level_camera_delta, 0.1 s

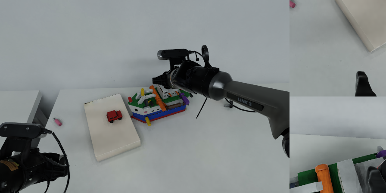R 84 427 479, -5 69 72, 100 0 7, 22. L -226 410 186, 7 79 60, 99 0 -12, 33. Camera 585, -2 73 68, 100 3 0

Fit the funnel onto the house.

R500503500499500500478 L500500500500500500501
